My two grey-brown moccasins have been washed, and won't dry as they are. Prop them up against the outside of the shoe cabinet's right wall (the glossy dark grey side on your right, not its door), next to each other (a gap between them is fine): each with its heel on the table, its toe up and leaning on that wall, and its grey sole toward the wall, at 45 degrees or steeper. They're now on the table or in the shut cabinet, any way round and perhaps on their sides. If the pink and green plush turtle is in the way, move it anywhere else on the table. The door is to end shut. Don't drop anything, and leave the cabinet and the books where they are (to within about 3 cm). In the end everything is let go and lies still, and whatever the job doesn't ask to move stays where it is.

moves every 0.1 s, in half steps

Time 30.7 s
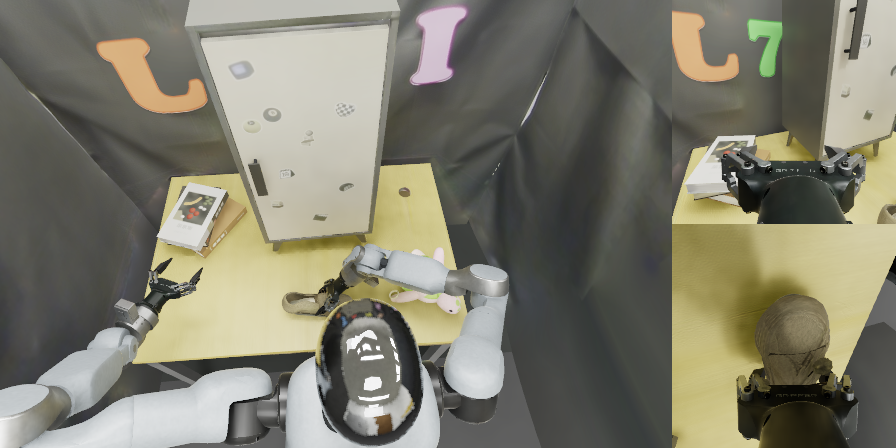C558 R475825364439576476501470405074e600742344 L386748376531526591595500467101e378653255

R498426502498502500490
R495390510498504502490e524442522
R508404530490530503490e542458499
R533442538478552499490
R547476537470562496490
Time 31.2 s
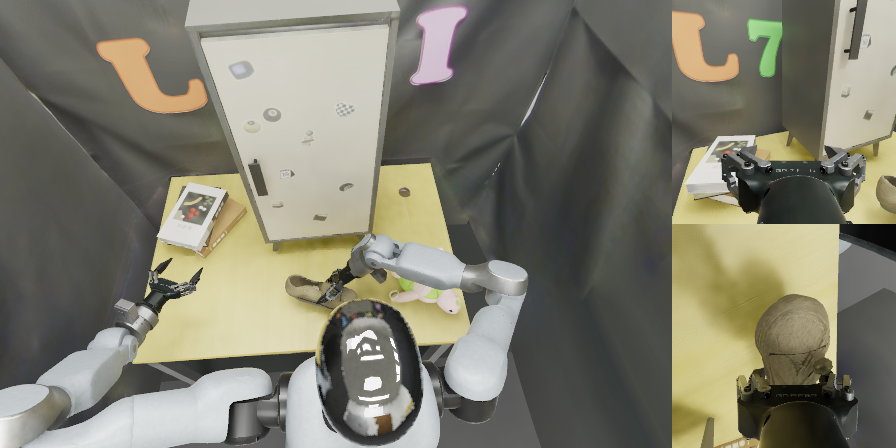C558 R480808369434574483474457413074e609735343 L386748376531526591595500467101e378653255

R545484539470564494490
R547488539469560492490
R549490539467560490490e533482480
R549488543467562490490
R551486543467560488490
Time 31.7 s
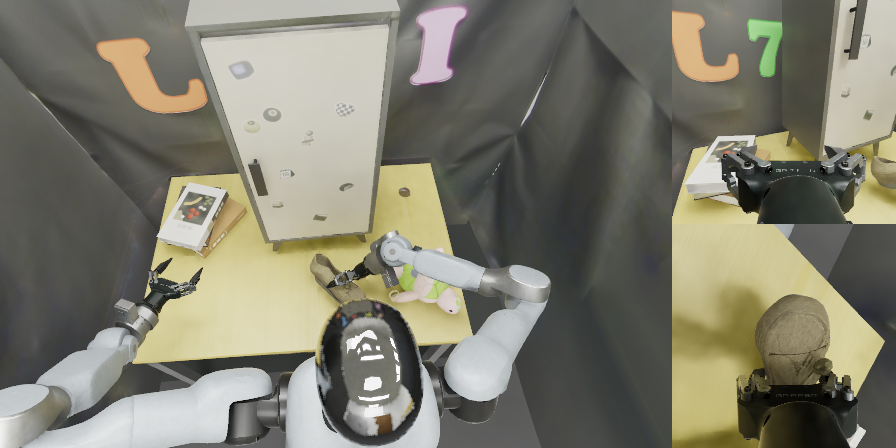C558 R494807378437577497430441460074e618731337 L386748376531526591595500467101e378653255

R551484545465560488490e518468501
R553482545465558486490e513464507
R559480548465558484490
R559480550463558484490
R564474560463558486490
